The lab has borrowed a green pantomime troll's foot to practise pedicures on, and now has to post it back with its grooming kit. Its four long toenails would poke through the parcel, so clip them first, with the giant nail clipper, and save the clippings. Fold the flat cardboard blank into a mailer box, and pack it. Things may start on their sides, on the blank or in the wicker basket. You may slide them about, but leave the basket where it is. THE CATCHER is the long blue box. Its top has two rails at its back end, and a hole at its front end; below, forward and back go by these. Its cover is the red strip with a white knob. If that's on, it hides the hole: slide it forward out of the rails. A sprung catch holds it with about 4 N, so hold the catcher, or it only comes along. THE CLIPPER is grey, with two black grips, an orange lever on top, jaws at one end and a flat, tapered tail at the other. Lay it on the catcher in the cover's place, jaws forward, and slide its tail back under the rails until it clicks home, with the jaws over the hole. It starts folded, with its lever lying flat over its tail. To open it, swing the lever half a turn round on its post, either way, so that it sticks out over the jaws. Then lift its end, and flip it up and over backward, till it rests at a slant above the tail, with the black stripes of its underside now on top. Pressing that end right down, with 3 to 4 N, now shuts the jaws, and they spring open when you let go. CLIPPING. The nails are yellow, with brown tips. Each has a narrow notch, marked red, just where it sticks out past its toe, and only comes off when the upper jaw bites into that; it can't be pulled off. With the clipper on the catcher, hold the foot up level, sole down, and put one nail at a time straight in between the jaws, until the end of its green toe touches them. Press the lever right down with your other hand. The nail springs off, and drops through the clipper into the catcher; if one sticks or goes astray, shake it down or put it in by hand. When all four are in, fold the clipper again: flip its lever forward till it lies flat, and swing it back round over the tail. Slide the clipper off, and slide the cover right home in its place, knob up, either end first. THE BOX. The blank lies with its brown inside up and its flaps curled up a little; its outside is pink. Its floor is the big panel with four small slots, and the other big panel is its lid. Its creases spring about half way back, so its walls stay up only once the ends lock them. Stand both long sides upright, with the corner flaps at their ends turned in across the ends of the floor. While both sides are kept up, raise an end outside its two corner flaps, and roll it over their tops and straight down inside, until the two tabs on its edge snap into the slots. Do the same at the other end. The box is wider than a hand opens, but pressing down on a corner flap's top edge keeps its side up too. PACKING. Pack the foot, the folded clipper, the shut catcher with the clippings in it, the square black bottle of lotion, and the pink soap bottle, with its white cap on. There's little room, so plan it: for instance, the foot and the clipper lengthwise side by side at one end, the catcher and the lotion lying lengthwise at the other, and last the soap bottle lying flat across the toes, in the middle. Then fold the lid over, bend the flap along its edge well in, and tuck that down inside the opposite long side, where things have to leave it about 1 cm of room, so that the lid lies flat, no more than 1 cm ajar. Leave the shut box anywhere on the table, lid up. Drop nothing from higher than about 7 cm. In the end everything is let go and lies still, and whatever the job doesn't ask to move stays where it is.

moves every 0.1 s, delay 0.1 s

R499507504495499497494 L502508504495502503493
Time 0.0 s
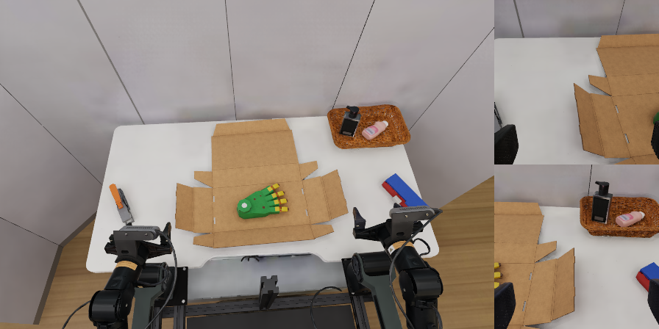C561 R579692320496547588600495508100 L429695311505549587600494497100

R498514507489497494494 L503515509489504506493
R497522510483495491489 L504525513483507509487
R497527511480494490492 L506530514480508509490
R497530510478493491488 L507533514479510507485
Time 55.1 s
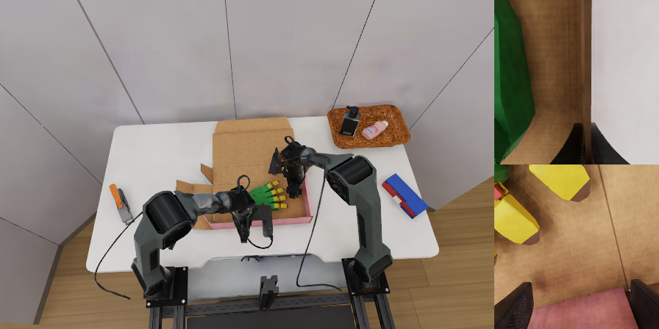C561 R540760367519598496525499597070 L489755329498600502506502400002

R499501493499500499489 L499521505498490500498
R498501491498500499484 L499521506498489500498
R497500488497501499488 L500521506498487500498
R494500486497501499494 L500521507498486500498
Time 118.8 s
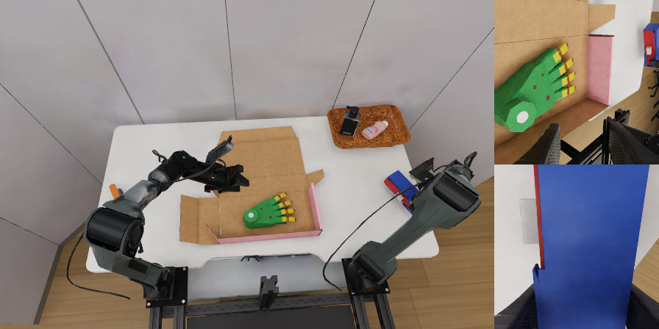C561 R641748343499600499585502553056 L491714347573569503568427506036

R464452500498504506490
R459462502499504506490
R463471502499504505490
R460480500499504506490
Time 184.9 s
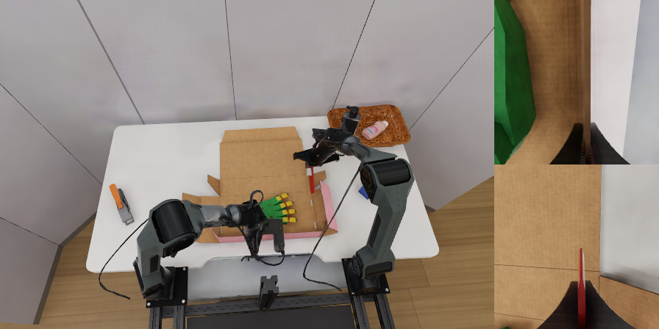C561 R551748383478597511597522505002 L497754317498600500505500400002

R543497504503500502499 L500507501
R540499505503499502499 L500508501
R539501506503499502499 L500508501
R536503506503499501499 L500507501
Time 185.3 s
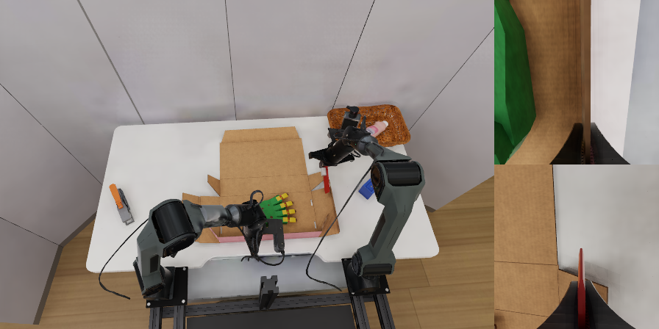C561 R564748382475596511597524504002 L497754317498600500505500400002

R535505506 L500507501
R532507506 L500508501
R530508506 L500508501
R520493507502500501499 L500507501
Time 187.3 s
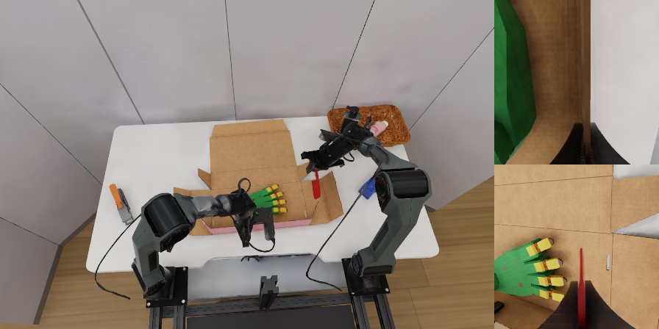C561 R545734369453588496588547506002 L490754325499600500509500400002

R471503500501500506499 L495500501500501501522
R464505496501500506499 L497499500500501501514
R473505500501501505499
R473508500501501505499
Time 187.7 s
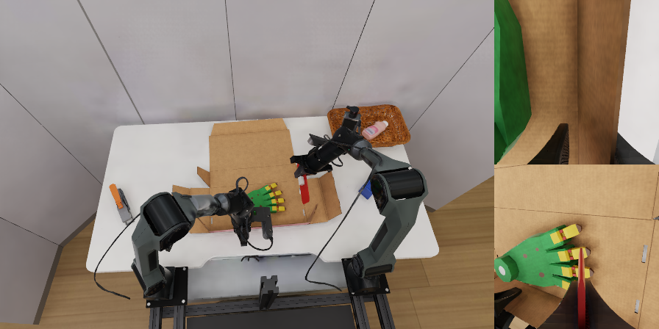C561 R535734365447585493584553506002 L488755326498600499510500400023

R471509499500501505499
R465511496500500506499 L500498501
R474509500501500505499
R473509500501499505499 L501491500
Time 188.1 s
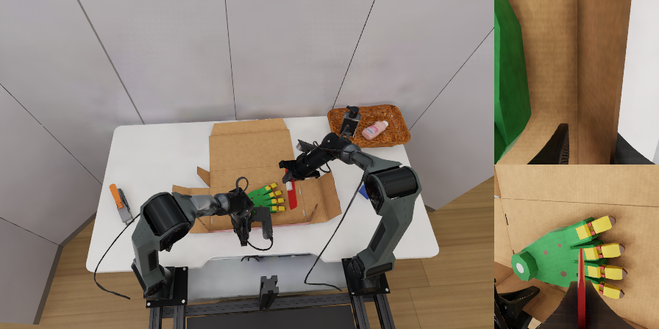C561 R524736361442581490581559504002 L488755326498600499510500401023

R469510499500499505499 L501484498
R469511498500499505499 L501481498
R472510498500500505499 L502471497501502499507
R475509500501501504499 L503462496501502499507
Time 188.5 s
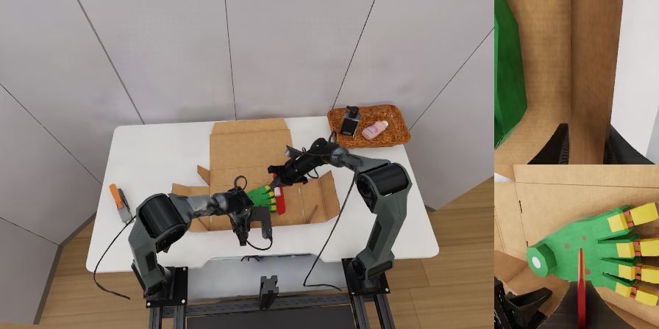C561 R514738357437577485577564504002 L488751325497600499510499401025

R484507504502501502499 L504463496500500498507
R493506508503501501499 L504468498499497498500
R500505510503501500499 L505475501497492496500
R502505511504501500499 L506479502494487494500
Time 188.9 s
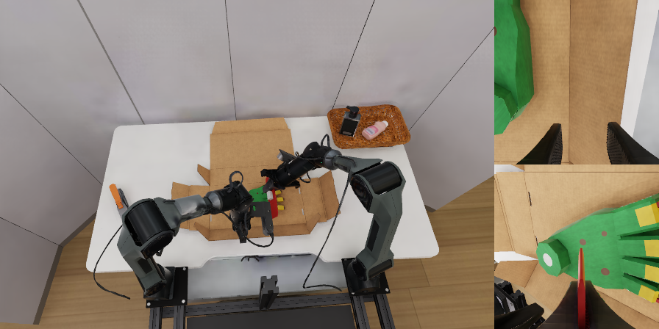C561 R508739354435574484575566503002 L489741325499600500512500401033

R502504511503501499499 L508482505492483491500
R502504511503502499499 L510484506491481489500
R502504511503502499499 L511486507491480489500
R503504511503502499499 L511487507491480488500
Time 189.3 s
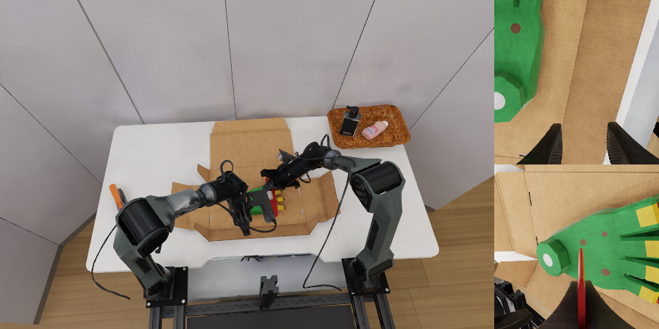C561 R508739354435574484575566503002 L490737327509599493530491405033

R503504511503502499499 L512488508491480488500
R503504511503502499499 L513488509492480488500
R503504511503502499499 L513488510492479488500
R503504511503502499499 L514488511492479488500
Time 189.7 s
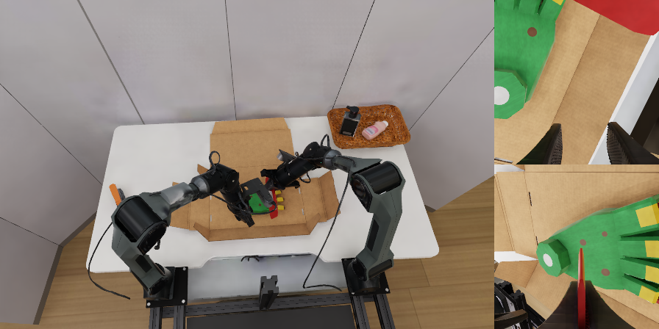C561 R508739354435574484575566503002 L492734330522597487550477417033

R502503510503501500499 L514488512493479487500
R501502507 L513489512493479487500
R500500506 L513489511493479488500
R500499505 L512490511492479488500
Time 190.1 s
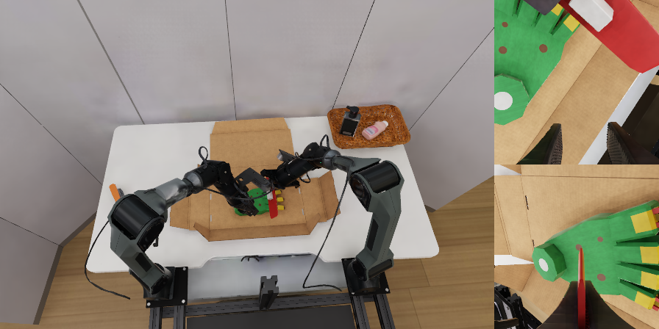C561 R508740355435575485575566504002 L495732334537592486565464433033

R500499505 L512490511492479488500
R500498505 L511489511492479488500
R501498505 L511489511493478488505
R501498505 L511489512493478488505
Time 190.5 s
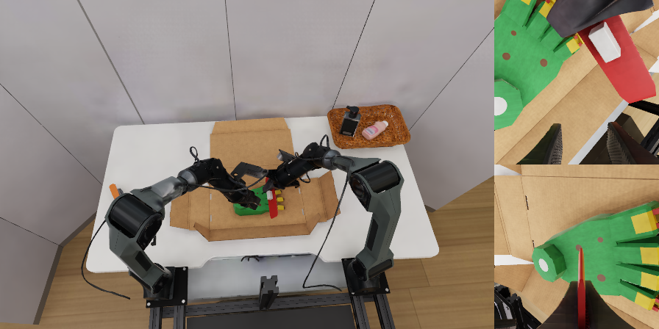C561 R508740355435575485575566504002 L498730337550586488574450455034

R500498505 L511489513493478488500
R500498505 L511489513493479488500
R500498505 L508491509495486491500
R500498505 L508491508496487492500
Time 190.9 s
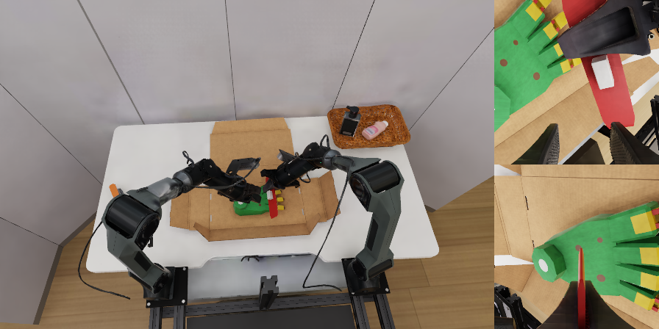C561 R508740355435575485575566504002 L500728341562579495576439478038

R500498505 L507491508496488493500
R500499504 L507492508496487492500
R500500502 L507492509496486492500
L507492509496486492500
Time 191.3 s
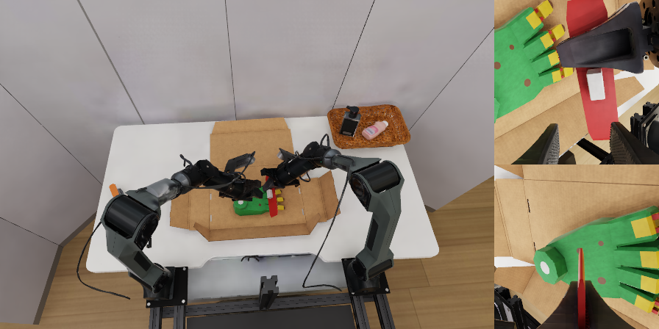C561 R508740356435575486575566504002 L502727343567574500574433493038

L507491509497487492500
L505492507498491494500
L504493504500495496500
L503494502
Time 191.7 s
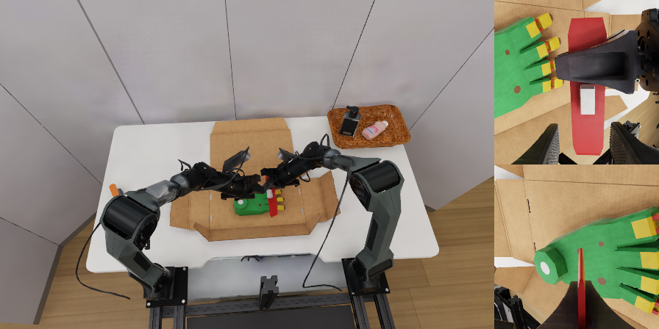C561 R508740356435575486575566505002 L503726346571570507569428506038

L502496501
L501496500
L501496500
L502496500
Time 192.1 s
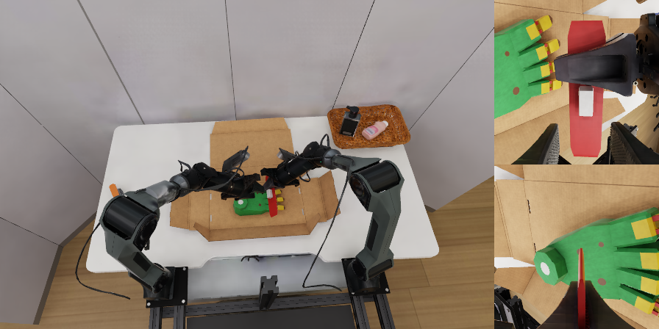C561 R508740356435575486575566505002 L503726346572569508569428507038

L502496501
L502496501
L502495501
L502496501
L502496501
L502496501
L502496501
L502495500
L502496500
L501497501
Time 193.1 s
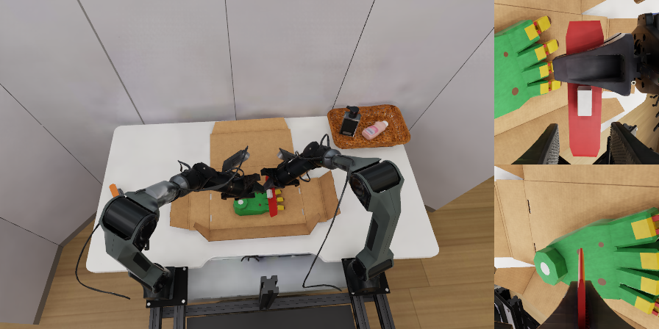C561 R508740357435575486575566505002 L503725346572569508569428507038

L501498501
hold
L501498500
hold
hold
L501498501
L501498501
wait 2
L507504501
L513510501
L512509501
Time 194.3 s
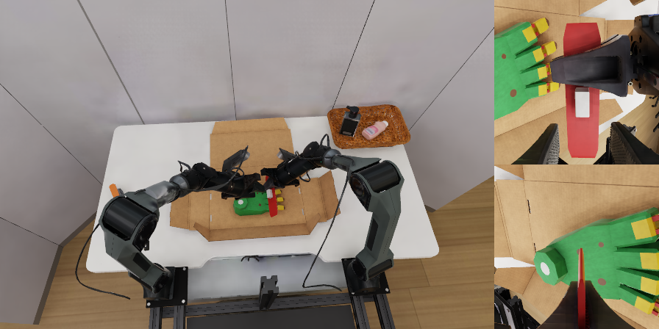C561 R508740357435575486575566505002 L504725347572568509568427506038

L513511501500501501492
L513511501500501501492
L513511501500501500495
L512511501
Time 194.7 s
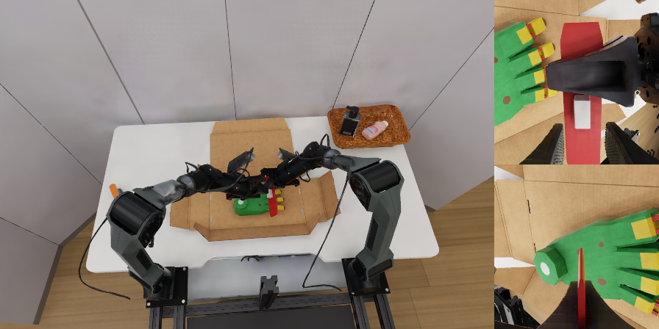C561 R508740357435575486575566505002 L507728347572569509569427506030

L510508501
L509507501
L509507500
L509508500
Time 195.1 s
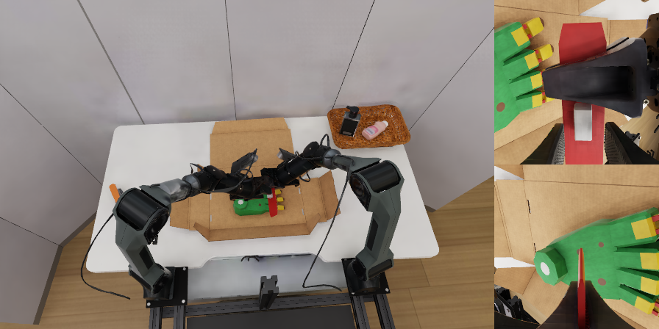C561 R508740357435575486575566505002 L510731348572568509568427506030

L509508500
L507506500
L505503500
L503502499500500500470
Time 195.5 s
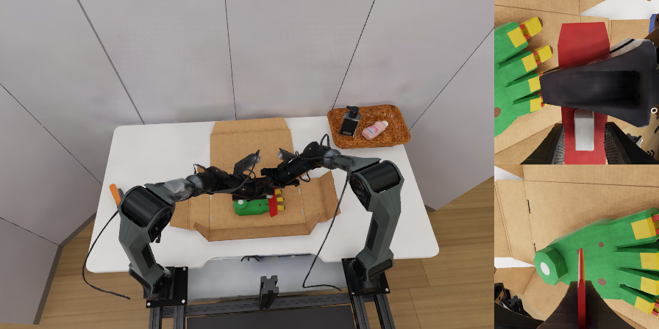C561 R508740357435575486575566505002 L512732348572569509568427506030

L503502499500500501470
L502503499500500501486
L503502499500501500487
L503501498500501500487
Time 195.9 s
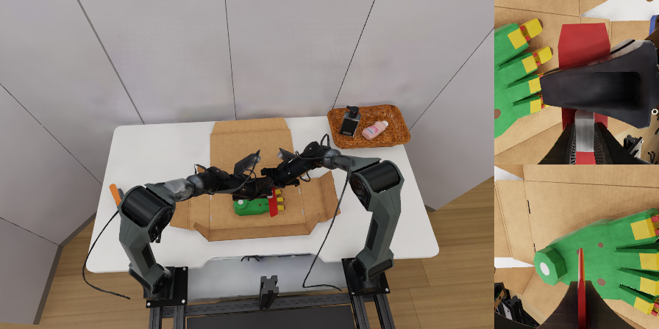C561 R508740357435575486575566505002 L512733348572569510568427506013

L502501499500501500487
L502501499
L503501498
L503501498
L502501498
L502501498
L503502498
L502501498
L502501498
L503501498
L503501498
L502501498
L502501498
L503501498
L503501498
L502501498
L502502498
L503501498
L502501498
L502501498
L503501498
L503501498
L502501498
L502501498
L502501498
L502501498
R500500500500500500514 L503501498
R500500500500500500514 L502501498
R500500500500500500509 L502501499
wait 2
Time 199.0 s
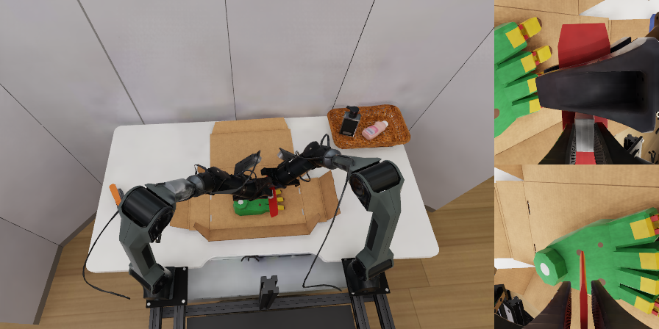C561 R508740357435575486575566504015 L512733348572569509569427505013

hold
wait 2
R506493501
R513486502
R521476502
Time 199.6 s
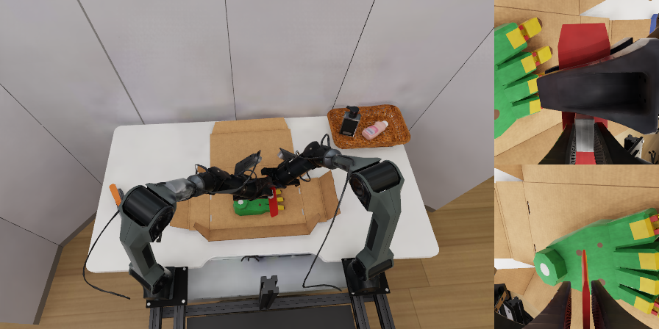C561 R509740357435575487575566503015 L512733348572569509569427505013

R527468502
R522472501
R527479505500499497500
R533485510500499495500
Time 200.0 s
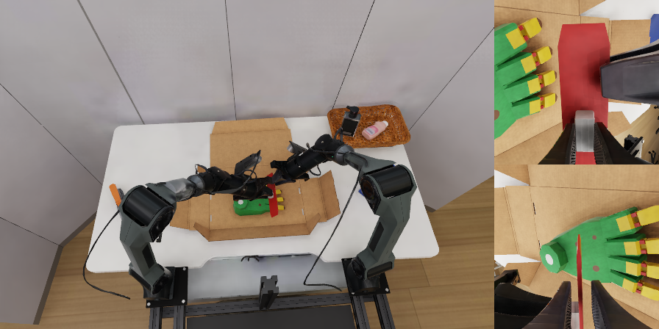C561 R516732359434574487575566503015 L512733348572569509569427505013

R529489509500499496500
R531497512501500495500 L496496499
R533504514501500493500 L492493498
R536508517501500492500 L488490498
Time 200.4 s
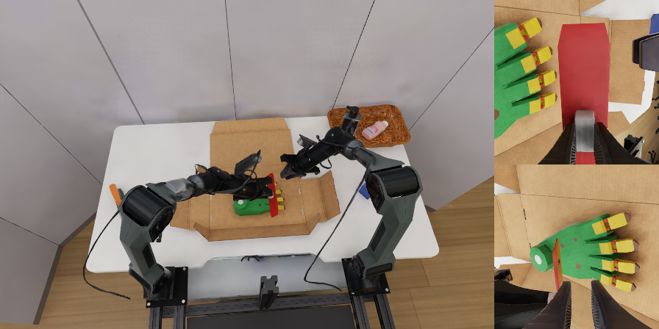C561 R526730364438577489578563503015 L512733348572569509569427505013

R528508512500499493500 L489491498
R528510512499499493494 L480494501499500503490
R531510514499499492494 L471496503499499506490
R536512517499500491500 L465496505498499507490
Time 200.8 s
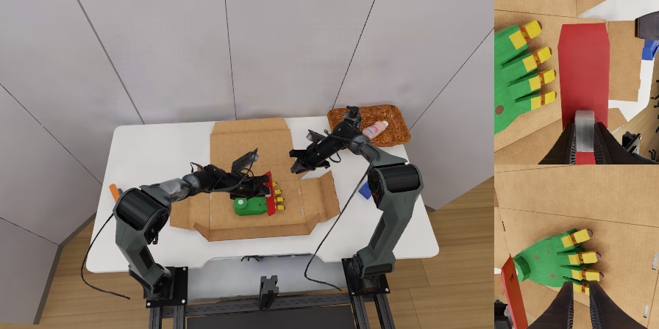C561 R535733370444582491582557503010 L509730349572569509569428505013

R530509513499500493500 L472498503499500506490
R530510513499499492500 L469499505499500507490
R532511515499499492500 L464499508499500509490
R537512517499499490500 L458499510499499510490
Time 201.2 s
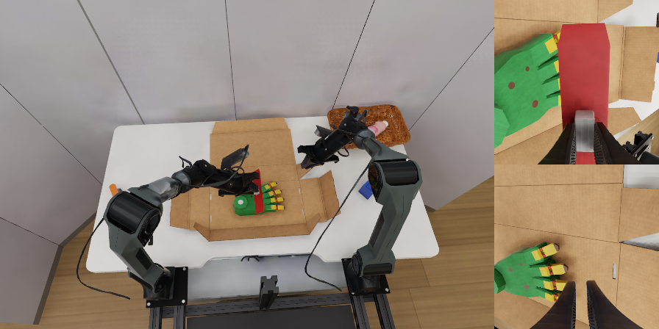C561 R545736376450586492586550503008 L499729350566574508574433506013

R530509512499499492500 L468499509499499508490
R529509511499499493500 L467498510500499508490
R529509512499499492500 L463498511500499509490
R533511515499499491500 L457498513500499511490
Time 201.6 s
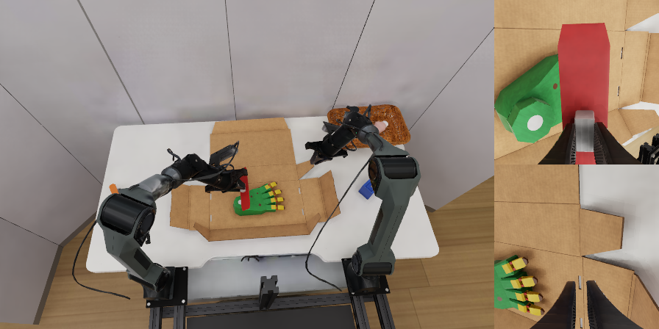C561 R554740382457590493590543503008 L488730353559580507580441508013

R525508510499499493500 L468498510500499508490
R520506507499499495492 L468498510500499508490
R517504505499499495492 L464498511500499509490
R518504506499499495500 L457498513500499511490
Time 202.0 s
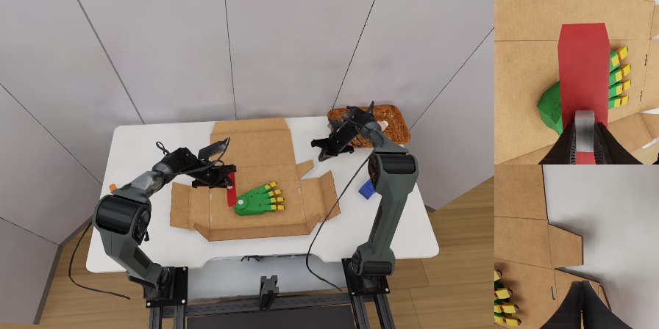C561 R561743387463593493593537504000 L477730357551586507585448508013

R514503504499499496500 L467498510500499508490
R509502501499499497500 L467499509500499508490
R505500499 L463499511500499509490
R503499498 L457500513499499511490
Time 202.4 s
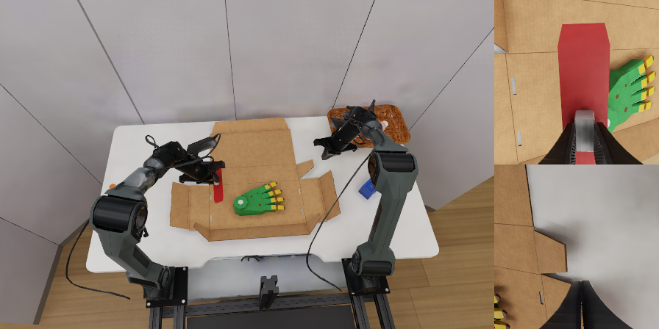C561 R564744388466594493594534505000 L466729360543590507590456509013

R503499498 L467501509499498509490
R503499498 L466502509499498509490
R503499498 L463502510499498510490
R503499498 L456502513499498511490
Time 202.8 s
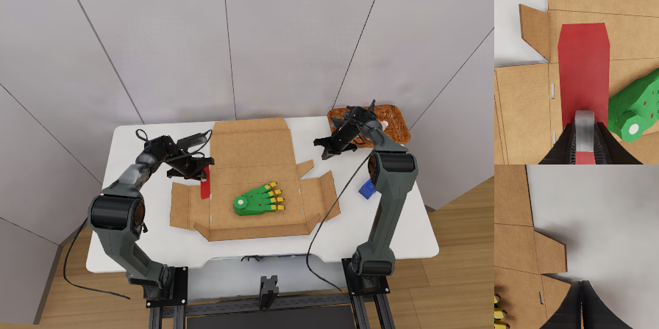C561 R564744388466594493594534505000 L455729363534594507593465509013

R503499499 L466502509499498508490
R502499499 L466502509498499509490
L463502510498499510490
L456502512499498511490
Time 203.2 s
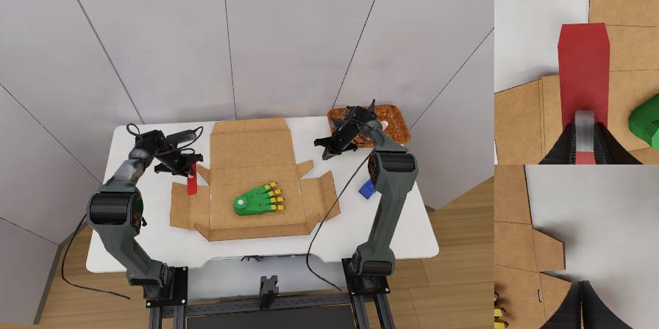C561 R565744388467594492594534505000 L444729367525597506596474510013

L466502508499498508490
L466504508499498509490
L462506510499499510490
L458507512499499511490
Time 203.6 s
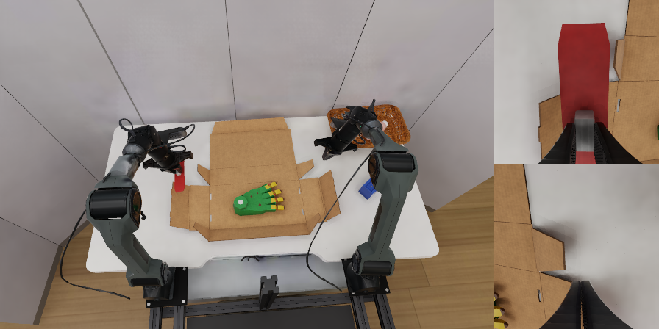C561 R565744388467594492594534505000 L433729370516599505598483511013

L458516511499498511490
L461524510499498510490
L469524508500499508490
L475529509501499506490
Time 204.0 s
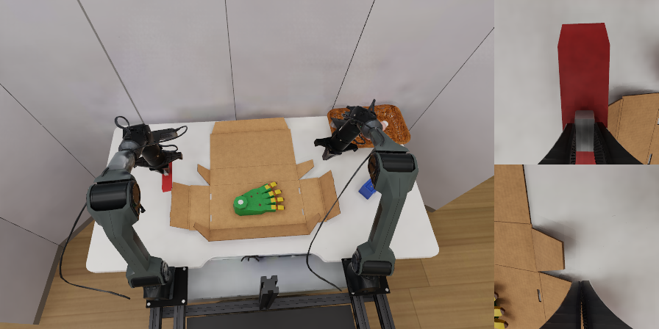C561 R565744388467594492594534505000 L421735372506600502599494513013

L478534509502499506490
L480536506501499505490
L484536504501500504490
L487532502501500503490
